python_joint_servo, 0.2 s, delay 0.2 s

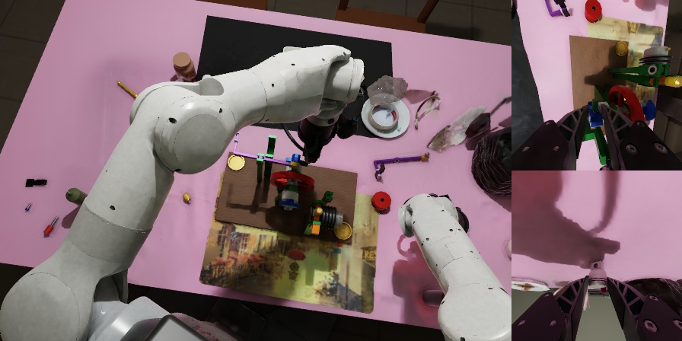R joints 0 -65 -56 -61 -7 23 46, 577 -393 42, 39 -59 -71, 83 56 -1, 27. L joints -21 -90 59 -52 -83 42 -68, 480 50 176, -23 -10 -97, -90 -36 25, 18. Camera 152 -5 960, 28 17 -95, 53 -85 0
right.servo_j([0.007, -1.129, -0.972, -1.062, -0.116, 0.395, 0.803])
right.gripper.move(0.027)
left.servo_j([-0.358, -1.567, 1.030, -0.903, -1.442, 0.739, -1.192])
left.gripper.move(0.018)

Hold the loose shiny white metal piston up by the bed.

right.servo_j([0.073, -1.106, -0.981, -1.119, -0.122, 0.396, 0.828])
right.gripper.move(0.000)
